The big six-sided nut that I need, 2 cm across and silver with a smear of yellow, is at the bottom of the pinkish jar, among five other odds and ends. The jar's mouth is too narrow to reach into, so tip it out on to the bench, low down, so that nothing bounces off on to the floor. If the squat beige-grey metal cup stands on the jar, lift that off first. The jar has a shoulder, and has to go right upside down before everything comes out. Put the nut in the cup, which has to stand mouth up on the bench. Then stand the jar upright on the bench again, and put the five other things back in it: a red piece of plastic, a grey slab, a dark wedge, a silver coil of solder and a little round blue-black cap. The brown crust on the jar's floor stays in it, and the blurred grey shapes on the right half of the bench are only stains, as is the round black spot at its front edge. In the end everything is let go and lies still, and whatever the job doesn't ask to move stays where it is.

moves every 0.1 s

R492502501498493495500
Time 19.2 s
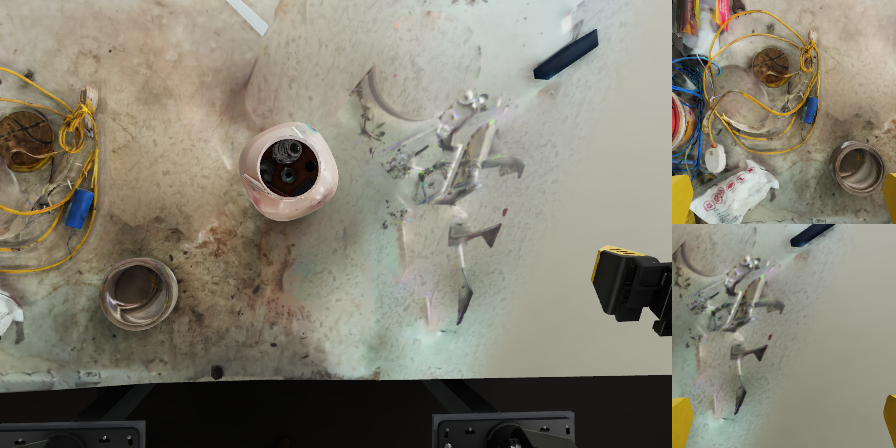C586 R587643245498587549600501502093 L412643245502588548600499498093

R483505502496486491500
R467509505493473481500
R457513506491462473500
R452516506490456466500
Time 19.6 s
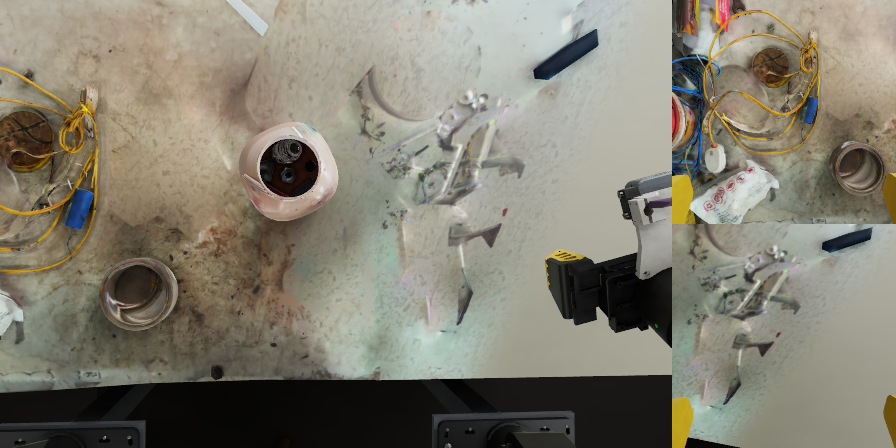C586 R574646248498590544594486532093 L412643245502588548600499498093

R455515505492455463500
R458514505494455460500
R459512505496455458500
R459512507498456456500
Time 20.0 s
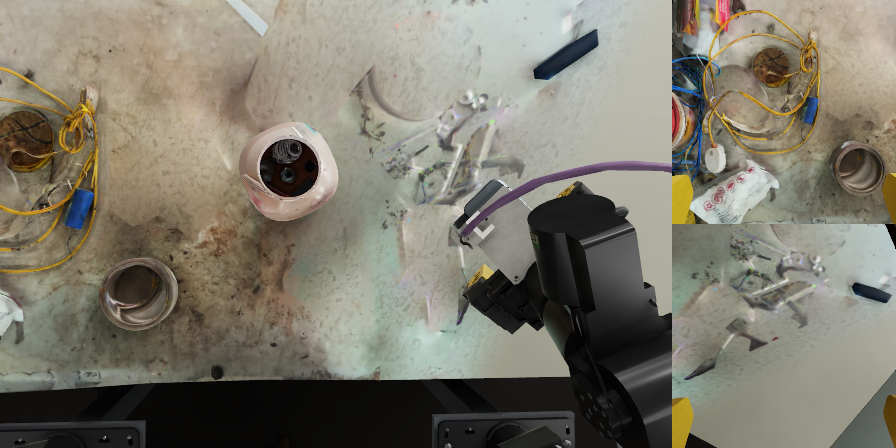C586 R555652249509591540557462573093 L412643245502588548600499498093

R457511510500456455500
R456510513502457454500
R453508516505458453500
R450505519508459453500
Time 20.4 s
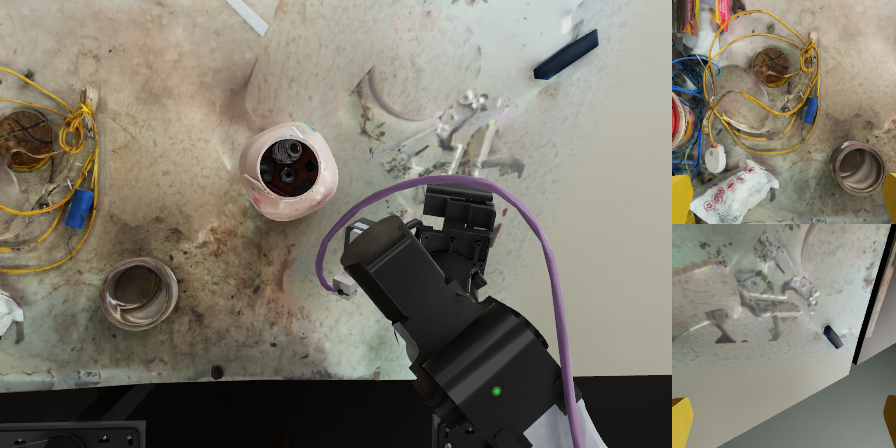C586 R537659251526584547497452588093 L412643245502588548600499498093

R446503520510460452500
R444501521511463451500
R442500521512465450500
R442500521513469449500
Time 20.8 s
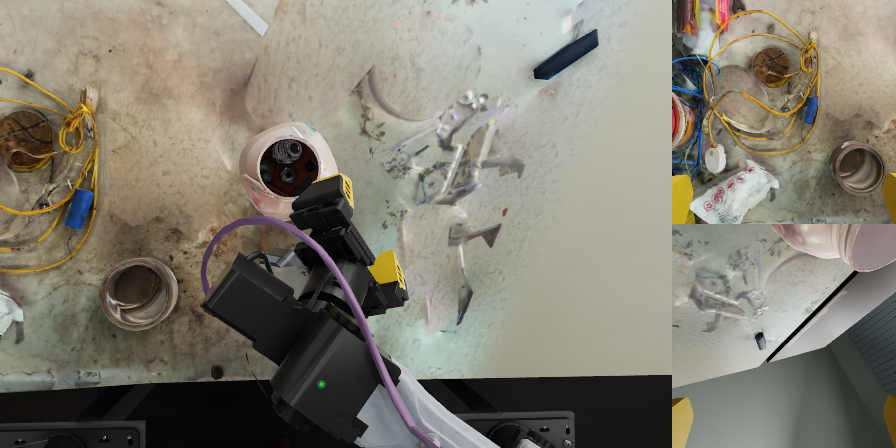C586 R517665255537566565443461572093 L412643245502588548600499498093

R442499520514471448500
R447496518514476451500
R452494515513480454500
R465490511512486463500
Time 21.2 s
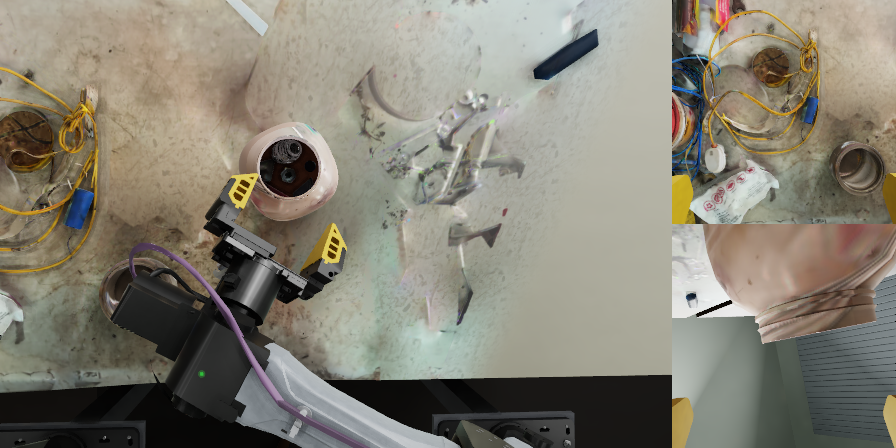C586 R498670260540543581415484551093 L412643245502588548600499498093

R476488508510490469500
R490486504507494478500
R497486502505496484500
R500488499504497487500
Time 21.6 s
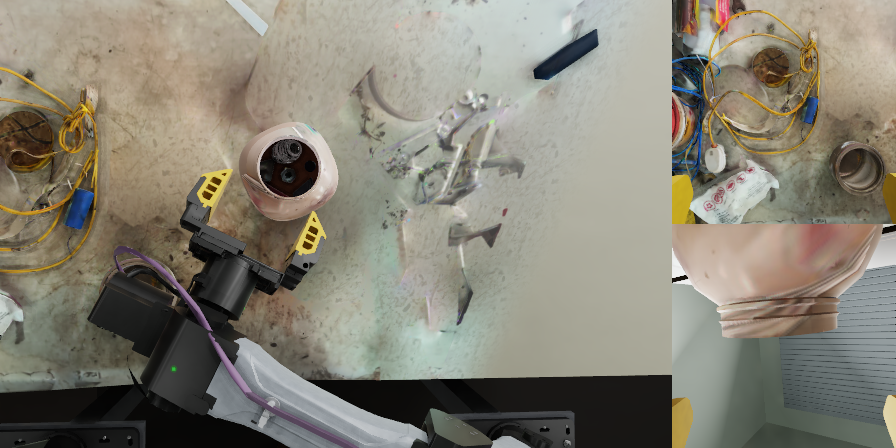C586 R494669261541533585411495545093 L412643245502588548600499498093

R500490498503498490500
R500492498503499491500
R500492498503499492500
R500494498503499493500
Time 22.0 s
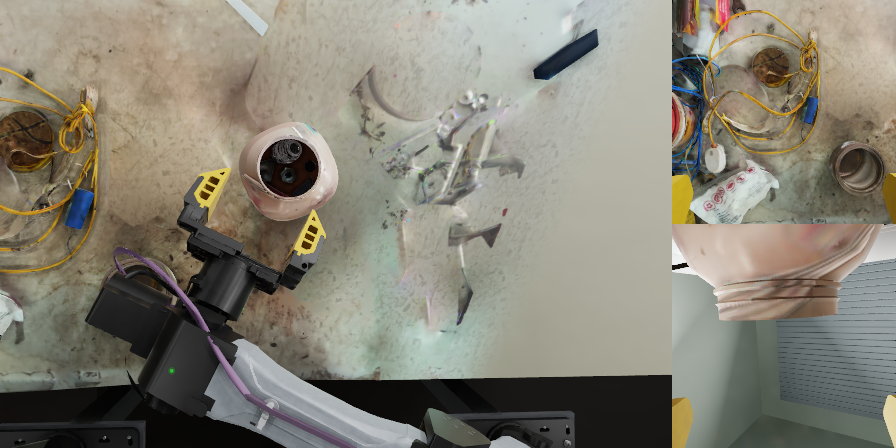C586 R493667262542529586410497544093 L412643245502588548600499498093

R501499498501499494500
R501501499500499496500
R501503499499500497500
R501503499
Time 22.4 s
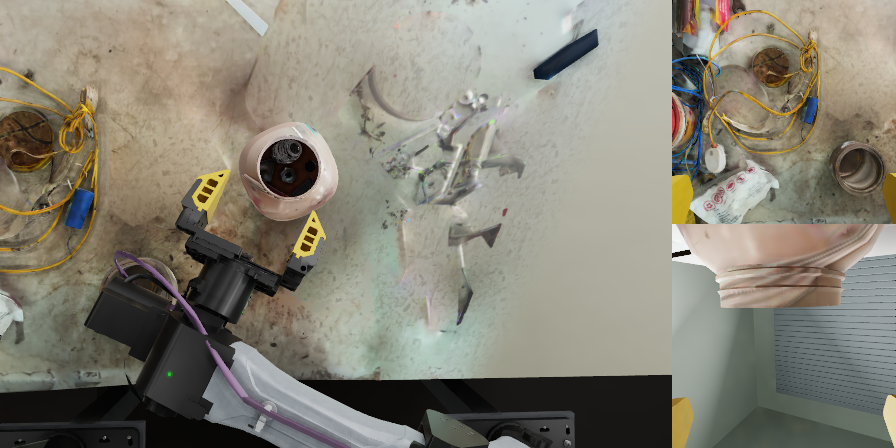C586 R493667261542527587410501544093 L412643245502588548600499498093

R501504499
hold
R500498500
R499498500
R500498500
R500498500
hold
R499498500
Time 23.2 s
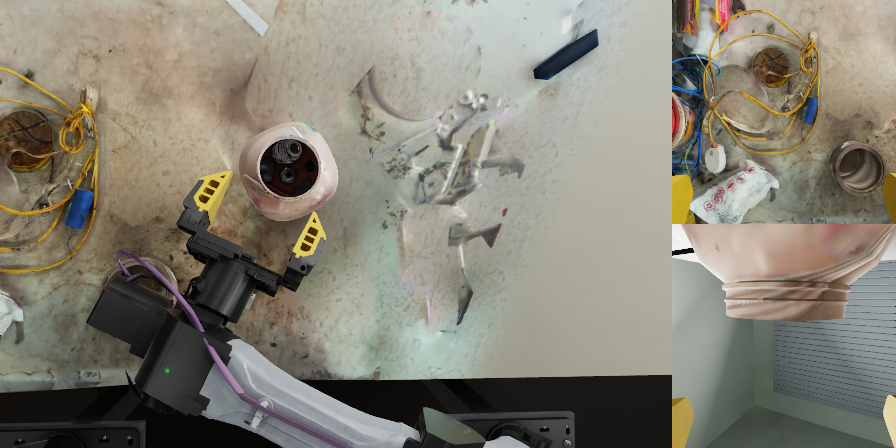C586 R494668261543527586410503544093 L412643245502588548600499498093

R499498500
R500498500
hold
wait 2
R503509505501501500500
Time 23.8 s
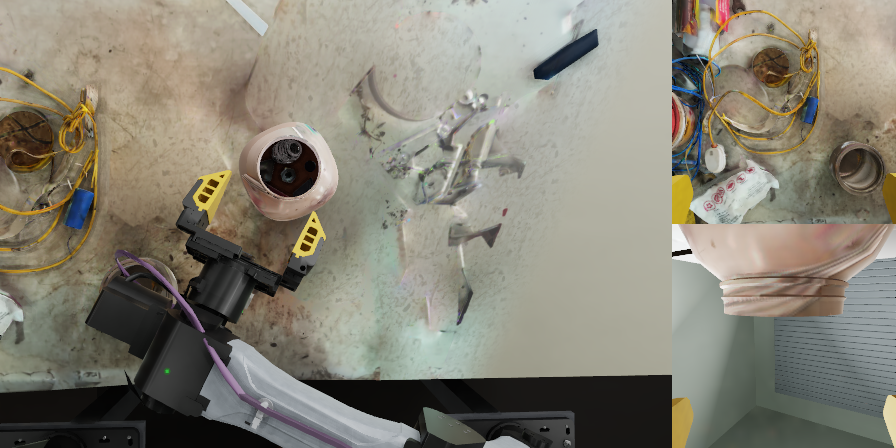C586 R493667261543527586410502544093 L412643245502588548600499498093

R505518510501502500500
R509528516502504499500
R512532521503506499500
R513530525503506498500
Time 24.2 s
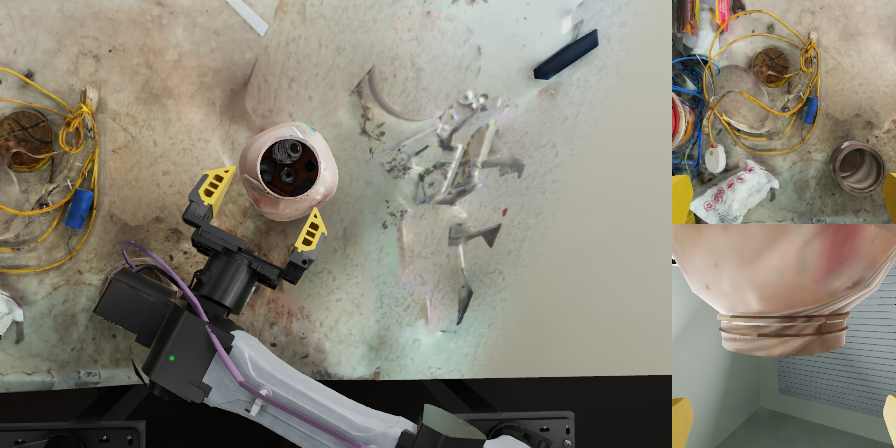C586 R495672264544527586411500546093 L412643245502588548600499498093

R513530525503506497500
R511525521503505496500
R509519518503504495500
R507514513503503495500
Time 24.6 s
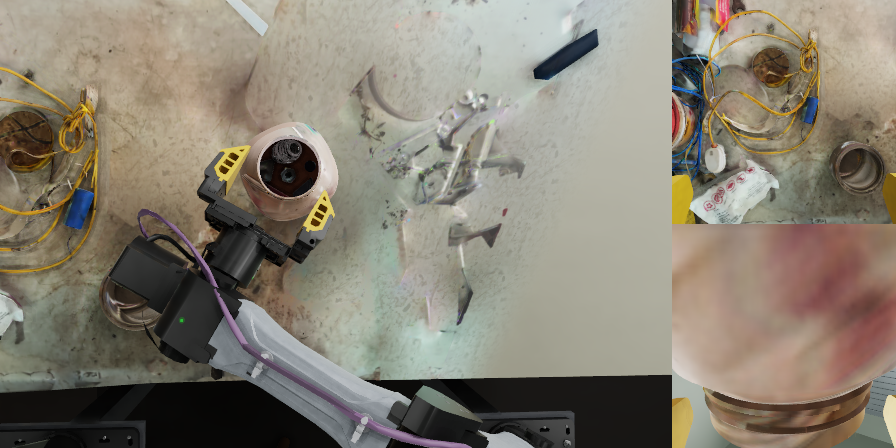C586 R498678269549525584414499550093 L412643245502588548600499498093

R505510509502502496500
R503507507502501496500
R503506507502501497500
R503506507502501497500
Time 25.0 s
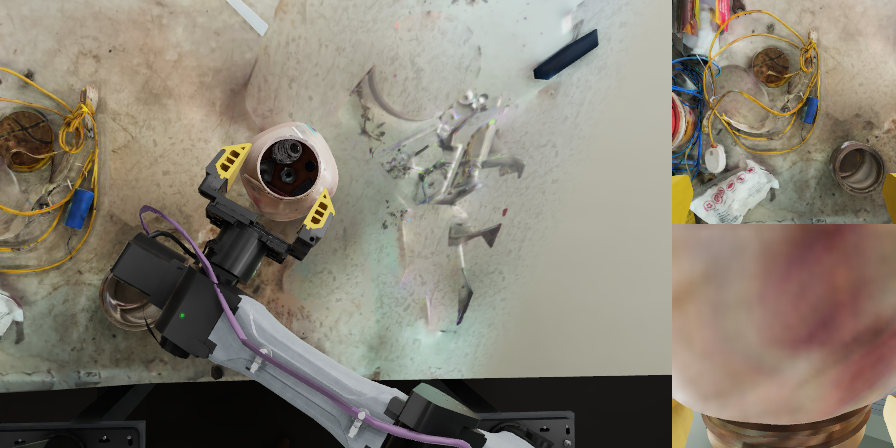C586 R498679269549525584414498551093 L412643245502588548600499498093

R503506506502501496500
R504506505501501496500
R503507503500501496500
R502504501
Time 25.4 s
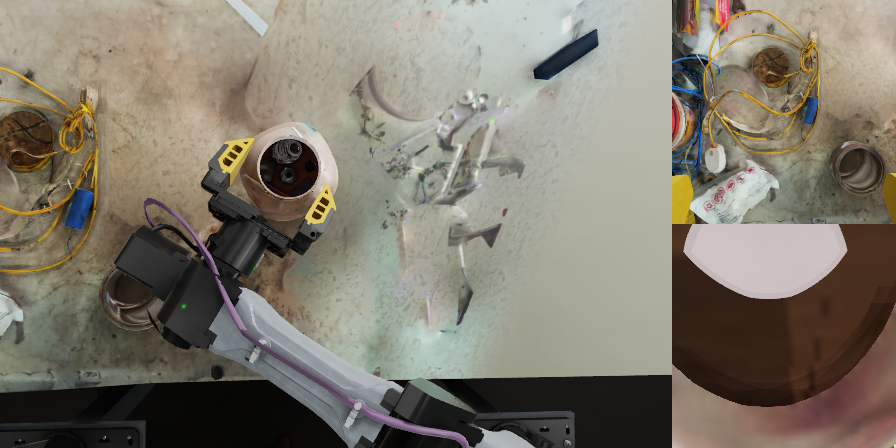C586 R499680271551522583414500552093 L412643245502588548600499498093

hold
hold
R500498499
hold
hold
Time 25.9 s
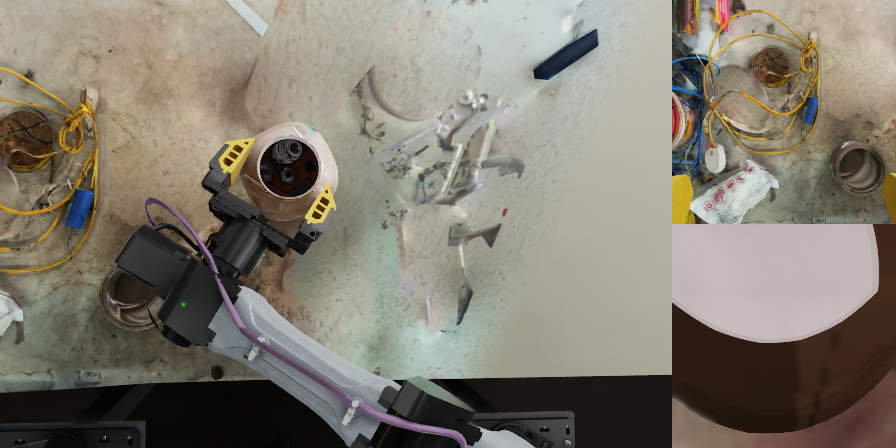C586 R499680271551521583415501552093 L412643245502588548600499498093

hold
hold
hold
R500499500500500501460
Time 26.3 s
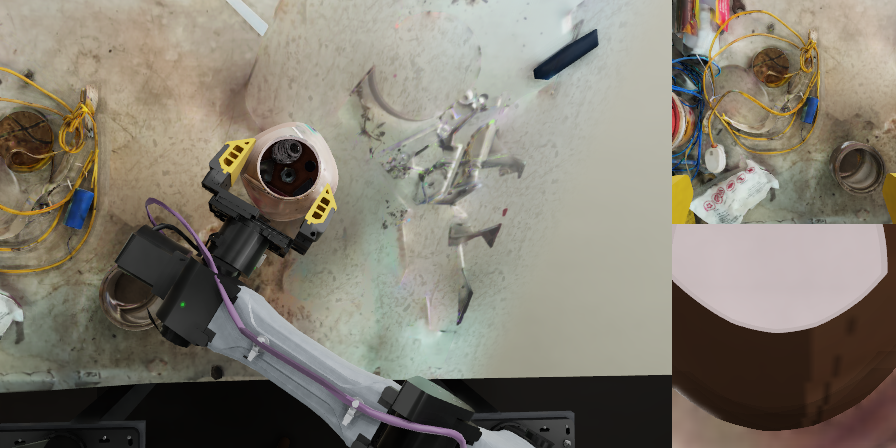C586 R499680271551521583415502552086 L412643245502588548600499498093

R500500500500500501460
R500500500500500501460
R500500500500500501460
R500500500500500501460
